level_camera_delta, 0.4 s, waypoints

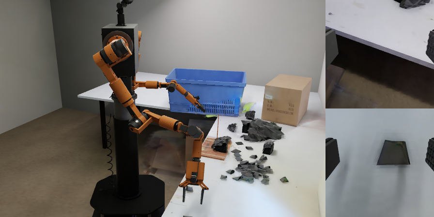R 137 909 1214, -12 79 -60, -98 1 21, 73. L 324 849 2299, 75 66 2, 2 0 -100, 73. Base. Camera 987, 0 34 94, 100 0 0

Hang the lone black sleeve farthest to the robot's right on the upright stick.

R477560483500506501500 L500500500500500500500 B500500500
